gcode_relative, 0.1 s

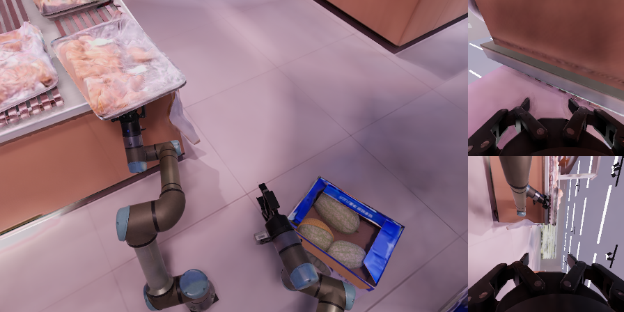R 319 326 665, 17 98 0, -1 0 100, 87. L 90 972 699, 26 67 69, -89 45 -10, 87. Camera -21 -76 1600, 30 50 -82, 85 -52 -1

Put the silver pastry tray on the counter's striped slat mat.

T2 G91 G1 X5.9 Y-19.4 Z-1.6 A-0.9 B0.9 C1.8 S87.5
